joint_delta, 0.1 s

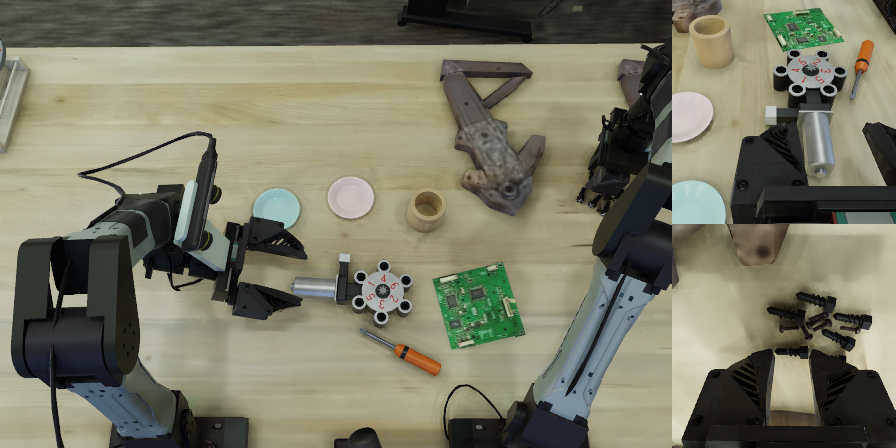R joints -23 142 129 -80 0 84, 433 -423 13, -4 3 -100, -96 29 5, 30. L joints 2 103 50 -58 71 112, 232 78 87, -8 -95 -31, -100 9 1, 58. Camera -14 7 893, 38 1 -93, 1 -100 -1

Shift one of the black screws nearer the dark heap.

R498499496525501513497 L500500500500500500501
